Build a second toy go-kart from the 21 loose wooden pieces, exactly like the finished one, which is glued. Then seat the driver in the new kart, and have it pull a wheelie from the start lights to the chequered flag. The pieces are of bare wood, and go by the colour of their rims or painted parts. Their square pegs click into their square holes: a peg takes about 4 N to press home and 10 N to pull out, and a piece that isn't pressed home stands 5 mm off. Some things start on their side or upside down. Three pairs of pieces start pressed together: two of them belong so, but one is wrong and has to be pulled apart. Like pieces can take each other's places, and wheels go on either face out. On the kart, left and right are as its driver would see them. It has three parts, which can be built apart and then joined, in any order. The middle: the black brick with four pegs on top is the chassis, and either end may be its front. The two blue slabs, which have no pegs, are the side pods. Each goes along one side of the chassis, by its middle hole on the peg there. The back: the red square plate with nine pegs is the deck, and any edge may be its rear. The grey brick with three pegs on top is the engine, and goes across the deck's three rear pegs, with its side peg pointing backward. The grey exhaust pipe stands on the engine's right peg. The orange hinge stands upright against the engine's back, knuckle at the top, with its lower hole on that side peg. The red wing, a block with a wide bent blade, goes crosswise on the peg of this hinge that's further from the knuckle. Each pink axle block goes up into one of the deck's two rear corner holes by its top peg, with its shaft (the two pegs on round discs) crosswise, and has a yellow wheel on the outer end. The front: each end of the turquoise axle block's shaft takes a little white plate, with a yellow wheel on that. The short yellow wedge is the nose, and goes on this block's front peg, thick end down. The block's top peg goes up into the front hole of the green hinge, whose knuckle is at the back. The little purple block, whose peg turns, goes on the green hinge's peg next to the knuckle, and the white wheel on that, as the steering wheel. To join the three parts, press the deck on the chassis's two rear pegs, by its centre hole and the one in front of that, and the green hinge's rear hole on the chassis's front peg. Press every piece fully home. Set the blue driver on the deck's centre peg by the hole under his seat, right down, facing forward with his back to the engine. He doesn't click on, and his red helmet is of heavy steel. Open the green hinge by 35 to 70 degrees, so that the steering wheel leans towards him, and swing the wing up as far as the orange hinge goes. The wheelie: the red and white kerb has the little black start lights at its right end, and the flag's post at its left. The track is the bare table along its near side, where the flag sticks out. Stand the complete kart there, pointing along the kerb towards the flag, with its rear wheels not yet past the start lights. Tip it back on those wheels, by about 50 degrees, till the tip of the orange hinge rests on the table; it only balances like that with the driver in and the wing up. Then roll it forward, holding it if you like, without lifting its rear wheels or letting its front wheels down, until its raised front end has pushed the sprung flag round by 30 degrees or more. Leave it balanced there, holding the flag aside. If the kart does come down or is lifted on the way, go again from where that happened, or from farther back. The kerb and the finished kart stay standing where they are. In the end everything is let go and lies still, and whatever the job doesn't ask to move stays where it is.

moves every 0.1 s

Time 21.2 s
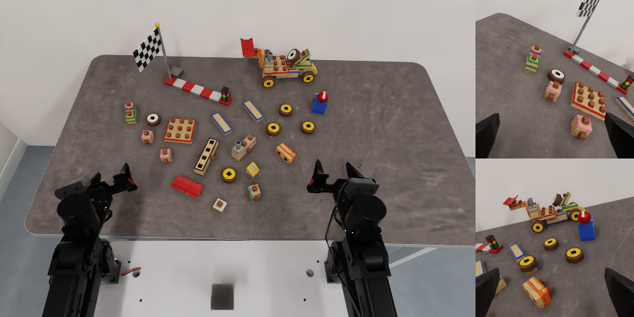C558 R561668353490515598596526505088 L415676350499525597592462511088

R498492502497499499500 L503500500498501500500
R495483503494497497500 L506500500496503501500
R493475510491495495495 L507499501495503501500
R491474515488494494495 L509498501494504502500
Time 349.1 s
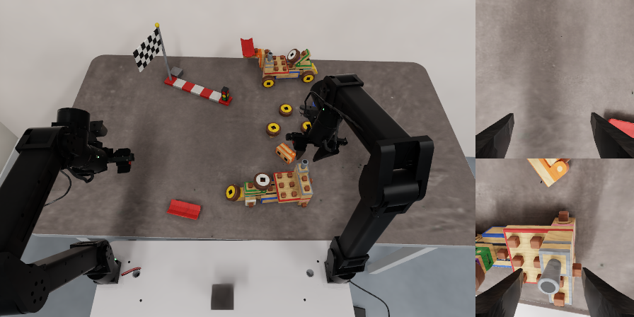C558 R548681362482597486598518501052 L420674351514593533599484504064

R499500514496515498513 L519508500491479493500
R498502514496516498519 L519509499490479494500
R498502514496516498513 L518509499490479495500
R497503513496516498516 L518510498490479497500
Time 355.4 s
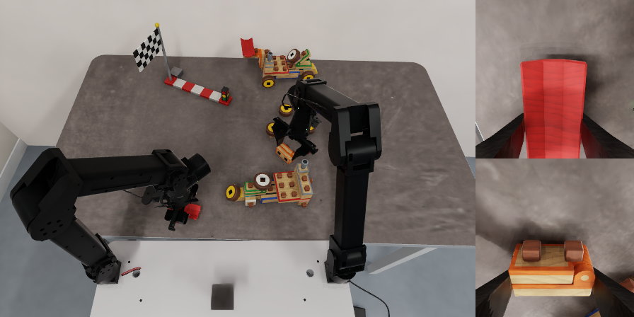C558 R539707384480596482565499424063 L462707332499600500523500597043

R499495500 L501496500
R499490500 L501490500
R500482500 L500483500
R500476500 L499478499
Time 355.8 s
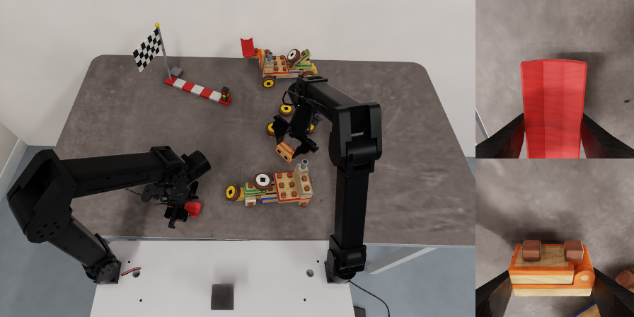C558 R538704384480596482565499424063 L462704333499600501523500597043

R500477500 L498479498
R500480499 L497482497
R500488498 L498490497
R500493499 L499496498
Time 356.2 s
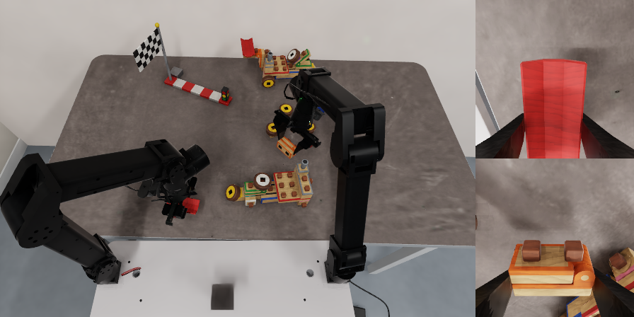C558 R538698384480596482565500424063 L462698332499600501523500597043

R500497500
R500497500
R500498500
R500498500
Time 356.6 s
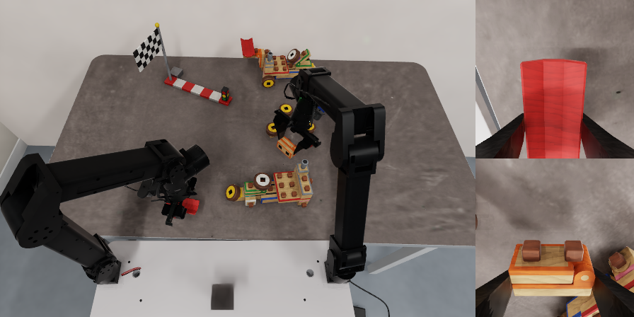C558 R538697384480596482565499424063 L462698332498600500522500597043

R500498500
R500498500
hold
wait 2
R500496501503497500490 L504498502499502498490
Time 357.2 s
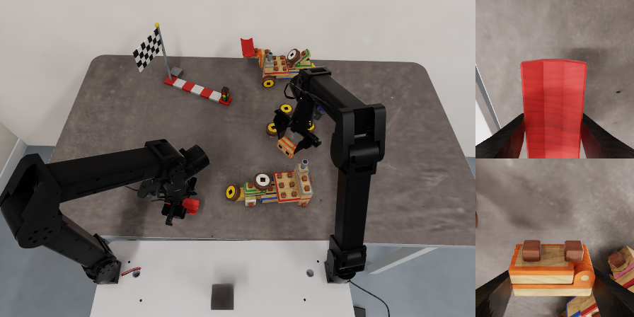C558 R538697384480596483566500424063 L462697332499600500523500597043

R500493501505493499490 L507497504498503498490
R499490501507489498490 L512495506497505496490
R500488501508486497490 L514495507495507496490
R500486501510483496490 L517493509495509494490
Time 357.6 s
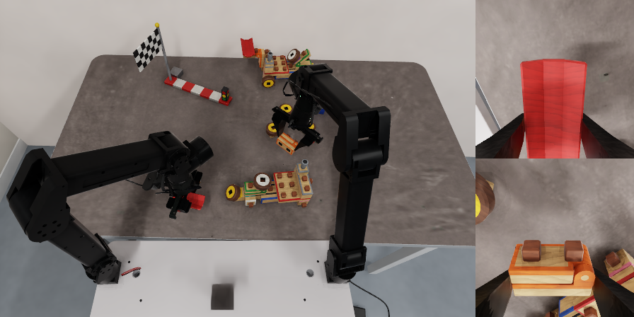C558 R538692384483598489576506435063 L467695336504600497528502596043

R500485501511482495490 L518492510494510493490
R500484501511482495490 L520490512494510493490
R500484501512482495490 L521491513495511492490
R500485500512482495490 L520491513495511491490
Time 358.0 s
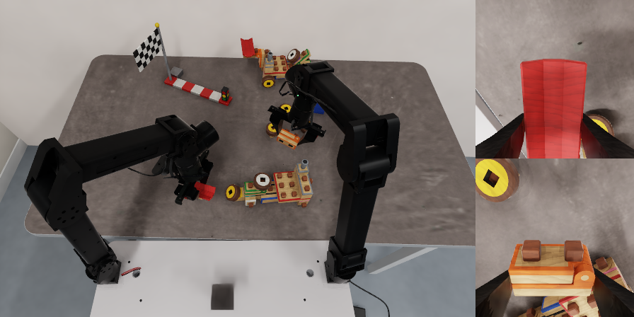C558 R538685383489599499589509455063 L474691341513599490539504592043

R499485500512482494490 L519491513495511491490
R498485499511482494490 L519491514496511491490
R497485498511482494490 L518491514496512491490
R497486497512482494490 L517491515497511490490
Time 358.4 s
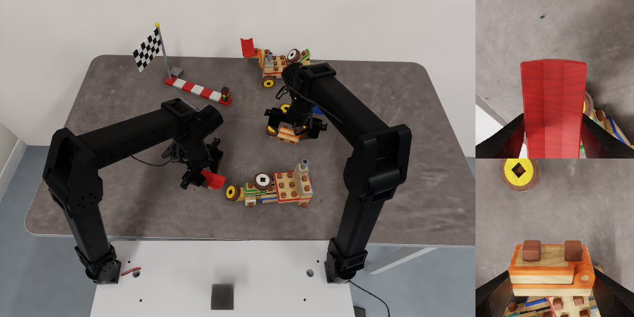C558 R537679380494599511597508478063 L481687348522596484551503586043

R497486497512482494490 L517492515497511490490
R496486497513482493490 L517492515498511489490
R495487496513482493490 L516492515498511489490
R495487496513483493490 L515492516499510489490
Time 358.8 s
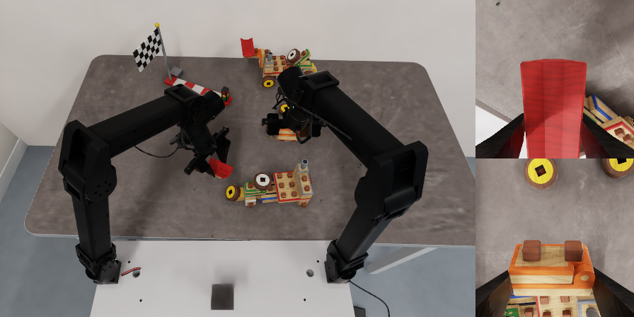C558 R535673377497597524600502502063 L487684355532592479561497579043

R495487495513483493490 L514492516499510489490
R496488494513483493490 L514492516500510489490
R495488494513484493490 L513493516500510488490
R494490495513484493490 L513493516500510488490
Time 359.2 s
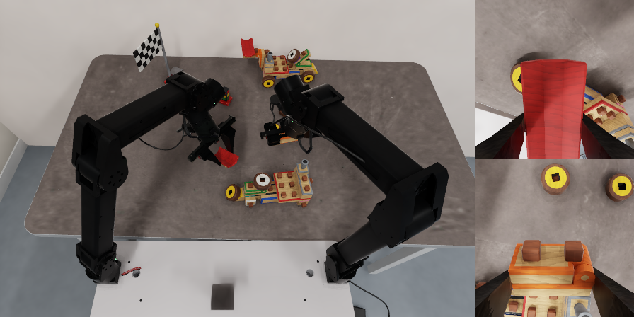C558 R534669372499593538597492523063 L492680362542588476568487572043

R494491496514484493490 L512493517501509488490
R492494497514484493490 L511493516501509488490
R490495499515484493490 L511493517502509487490
R486499502515485492490 L510494517502509487490
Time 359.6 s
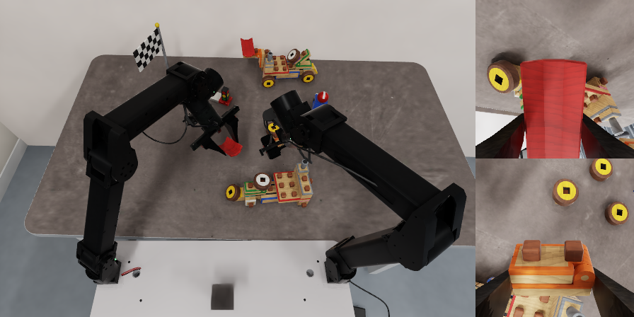C558 R532668369498587549590480539063 L495678368550582473572478566043

R483501505515485492490 L509495516503509487490
R477509510514487493490 L508496514503508488490
R473515515514488494490 L508496513503507489490
R477513514511492497490 L506497510502505491490
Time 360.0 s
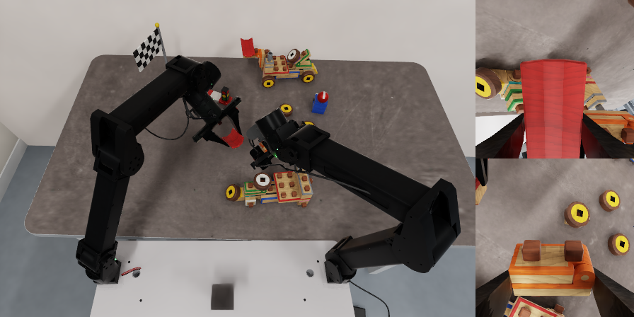C558 R525673370496579561578465551063 L497676374558576472574465558043

R480511513509495499490 L505498507501504493490
R481511513507497500490 L505499506501503494490
R482512511506498500490 L504500505501503494490
R485509510505498501490 L504501505501503495490
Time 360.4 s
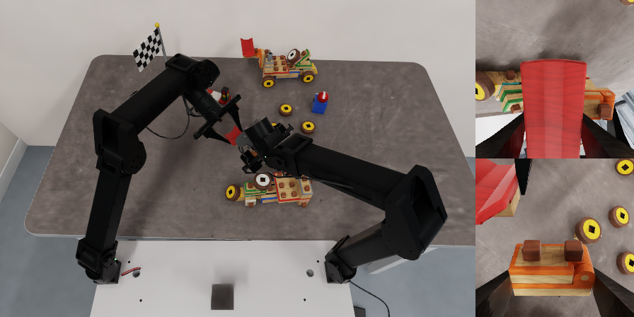C558 R518680373494575565574459554063 L498675376562573471573460555043

R489505508505499501490 L503500505501502496490
R491504507504499501490 L504502502501502497490
R492504505504499501490 L505503501500501497490
R492504505503500501490 L506504500500501497490
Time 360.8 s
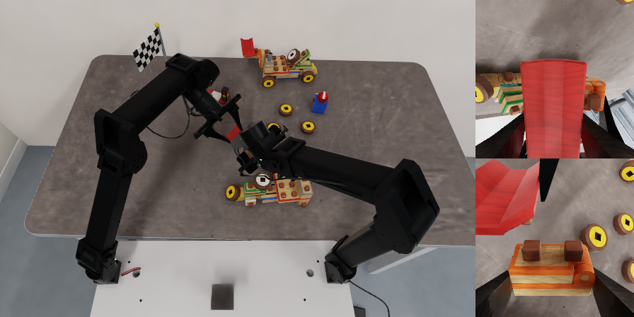C558 R515683374494574567572457554063 L499675377562572471573459554043

R493503505503500501490 L506504501500501497490
R493503505503500501490 L506504500500501497490
R492502505504500501490 L506504500
R494502504503500501490 L505503501
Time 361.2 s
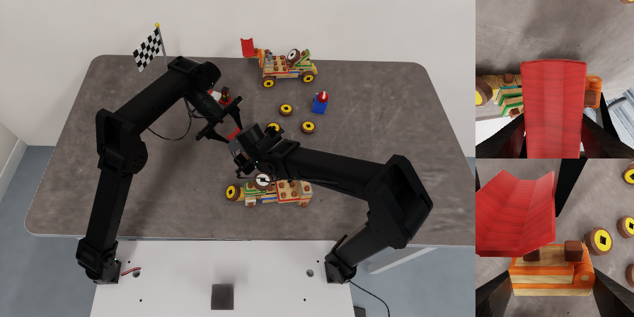C558 R513685375494573568572456554063 L500677376563572470573458554043

R496500504503500501490 L505500502
R497498503 L504500502
R498498503 L503501501
R498498503 L503502501
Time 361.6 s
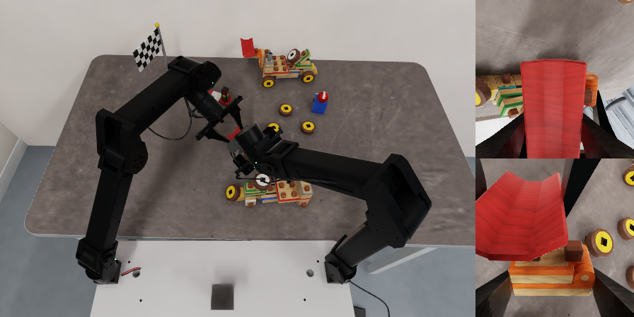C558 R513686375493573568572456554063 L500676377563572471573458554043

R498498503 L503501501
R499498502 L502501501
hold
hold
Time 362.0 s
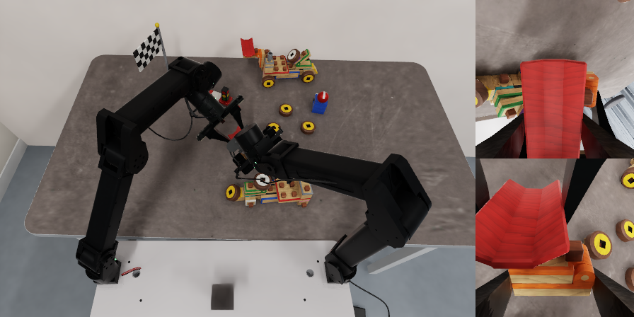C558 R513685376493572569572455553063 L501676377564571470572457554043

hold
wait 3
L502502499
L503504498
L503503499
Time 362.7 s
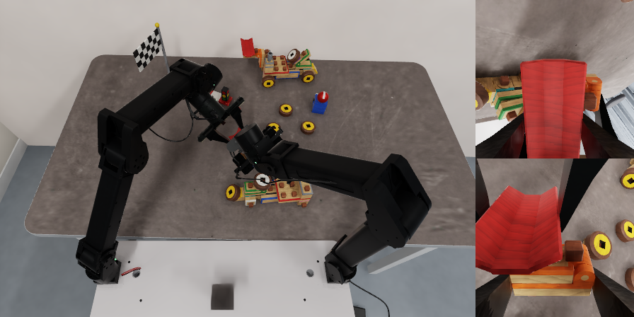C558 R512685376493572570572455553063 L501678376564571470573457553043

L502501499500501501490
L502500500
hold
L500502499
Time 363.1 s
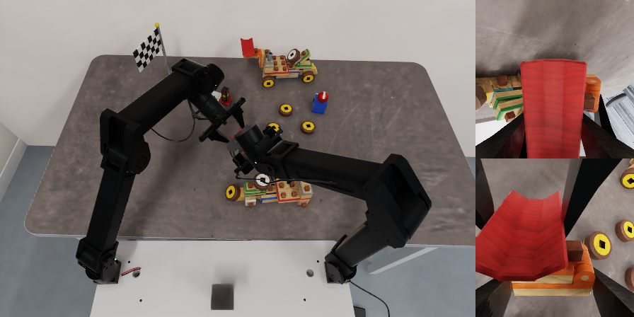C558 R512685376493572570572455553063 L502678376564571469573457553043

L500502499
L501503499
L501503499499500501490
hold
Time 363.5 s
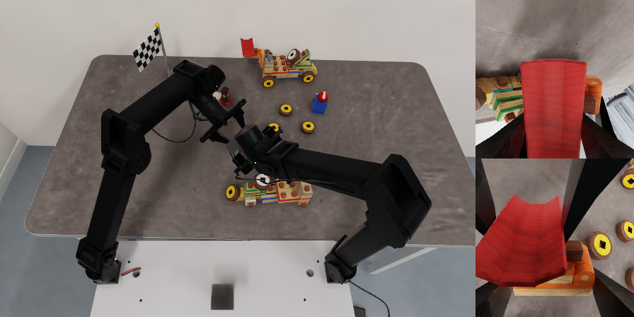C558 R512685376493572570572455553063 L503679376564570469573457552043

hold
hold
hold
R497498502501500502490 L501502499501499500490
R496496503501500503490 L502503498503498499490
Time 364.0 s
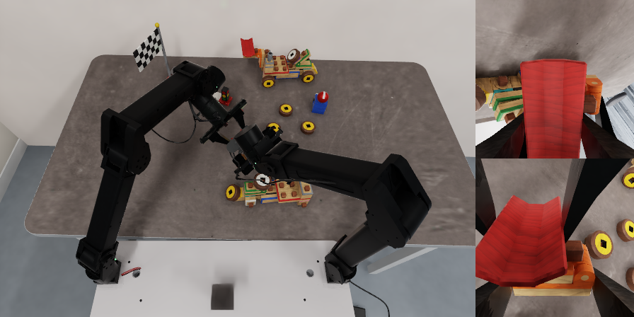C558 R512686375493572569572456554063 L503679376564570469573457553043

R489487507504499506490 L503504496502499500490
R483478512508499510490 L506506494501501501490
R479473514510499512490 L507507492
R476469515511498514490 L507508490499502502490
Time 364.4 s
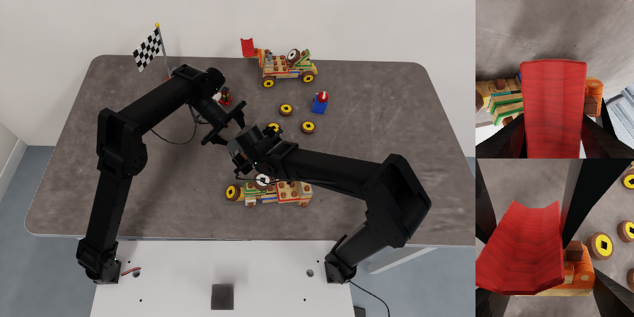C558 R512685376492572569572456553063 L503680375565570471572455553044

R477470515510498513490 L507508490498503501490
R478471515510499513490 L508508490498503501490
R483477512508499510490 L506506492499502501490
R487482509506499508490 L504505494
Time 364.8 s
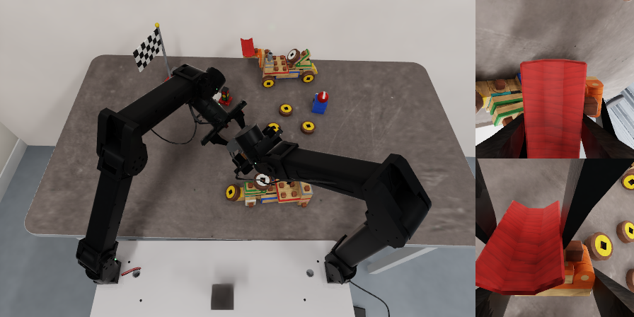C558 R512685376492571570572456553063 L503680376565570471572455553044

R491487507504500506490 L503503495500501501490
R493490505503500505490 L503502496
R494492505503500504490 L502502497
R496494504502500503490 L501501499
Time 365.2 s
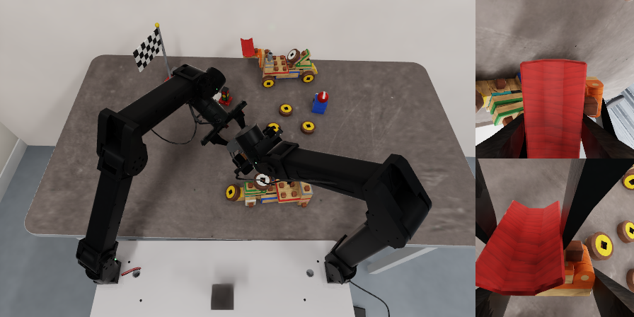C558 R512685376492572569572456554063 L503680375565571471572456553044

R497496503501501502490 L501501499501501500490
R499498501500501501490 L500500500
R501500500500501500490 L499499501
R502501500500501499490 L498497502
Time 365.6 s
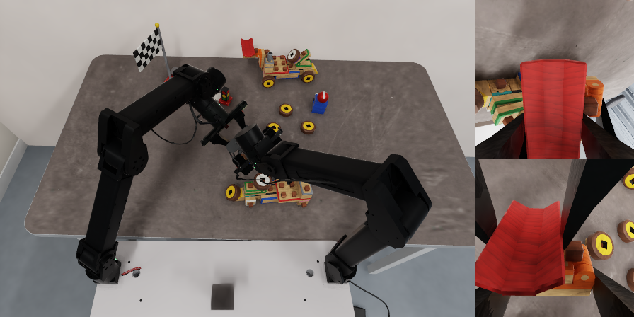C558 R512685375492572569572456554063 L503680375565571471572456553044

R504503499499501499490 L498497502502500500490
R504503499 L499498501
R503503499 L499498501
R503502499 L499498502
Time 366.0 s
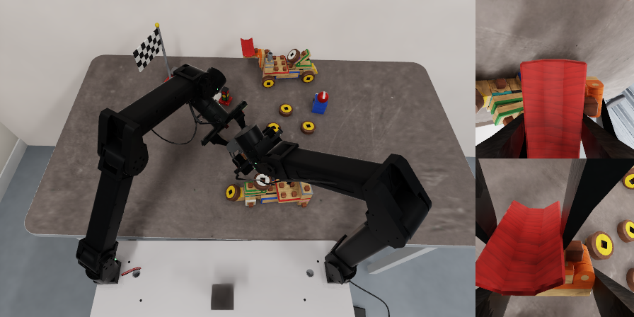C558 R512685375492572569572456554063 L503680375565571471572456553044

R503502499 L499498502
R503502499 L499498501
R503502499 L499498501
R503502499 L499498501
R504503499
R503503499
R503503499
R503503499
R503502499
R502502500
R502502500
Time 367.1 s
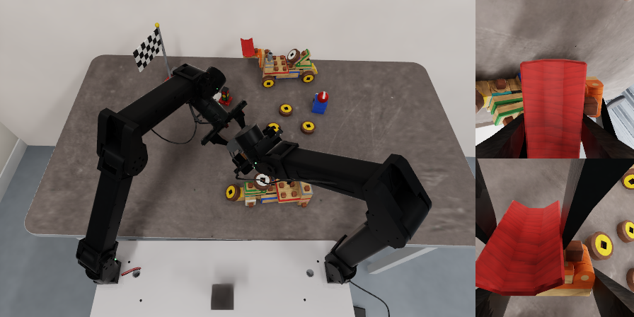C558 R512685376492572569572456553063 L503680375564571472572455553044

R502502499
R502501499
R502501500
R502501499
R502501499
R502501499
R502501499
R502501499
R501501500 L500500501500500500514
L500501501500500500514
L500500500500500500511
R487491504504498504490 L503502498497499500500
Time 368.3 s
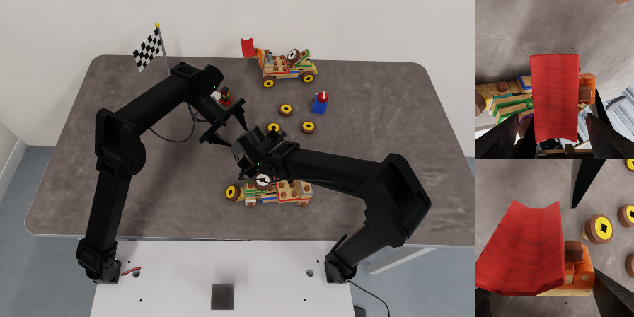C558 R516688374498575566571454554063 L502679377565571473573453551056

R486489505504498505490 L503503497497499501500
R491492504503498504490 L503503497497499501500
R495496502 L502503498
R495494501 L495495502
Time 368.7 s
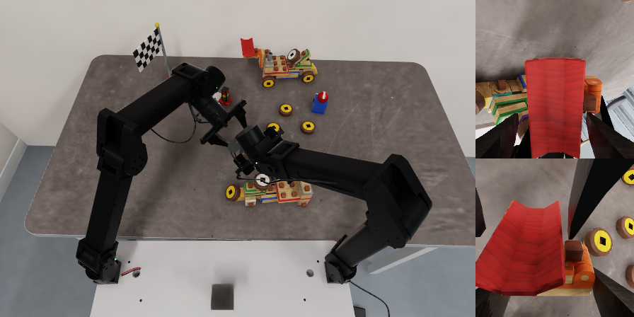C558 R513686375494572569572456553063 L503679376564571472573455552056

R495492499 L488487506
R490495497498499502490 L477482508504500499500
R486500495496499503490 L470483508507501500500
R488503495495499503490 L475485506508502500500
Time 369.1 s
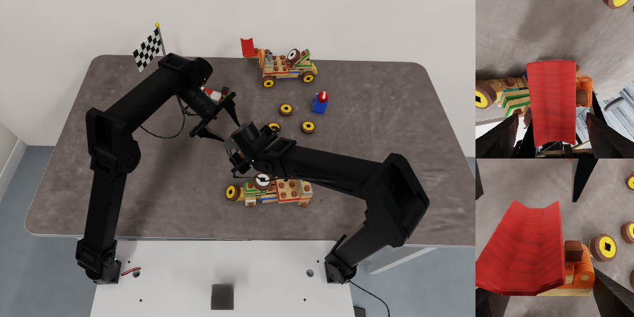C558 R509684375491574567572459555063 L494673379565572476572453551056

R487504493495499503490 L473487505511503501500
R484505492494499503490 L468489504513504502500
R483505492494499503490 L467488506514503502500
R483507491493499503490 L465488505515503502500
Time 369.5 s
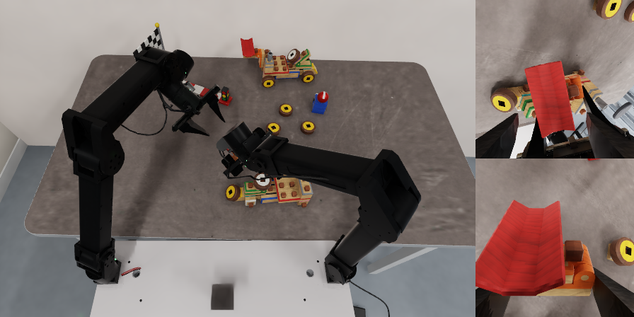C558 R503685372487578562573465559063 L483669380563576484574448542056

R482508489493499504490 L464489502515504503500
R482508488493499504490 L466489502515504503500
R482508488493500503490 L465491501515504504500
R482508488492500503490 L464492499516505505500
